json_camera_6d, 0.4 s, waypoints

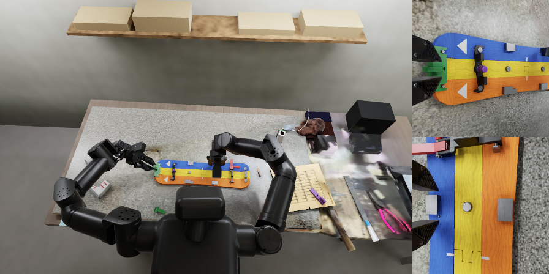R 61 156 1442, 1 38 93, -100 -4 3, 43. L -300 165 1394, 57 47 67, -6 84 -53, 22. Camera 1344, 0 -53 -85
{"right": {"position": [0.061, 0.156, 1.442], "rotation": [-0.047, 0.925, -0.378, -0.999, -0.039, 0.027], "gripper": 0.043}, "left": {"position": [-0.300, 0.165, 1.394], "rotation": [0.817, -0.268, -0.510, -0.057, 0.843, -0.534], "gripper": 0.022}}

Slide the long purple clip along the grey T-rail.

{"right": {"position": [0.062, 0.149, 1.433], "rotation": [-0.055, 0.926, -0.373, -0.998, -0.047, 0.031], "gripper": 0.044}, "left": {"position": [-0.307, 0.156, 1.381], "rotation": [0.818, -0.268, -0.509, -0.055, 0.844, -0.533], "gripper": 0.024}}
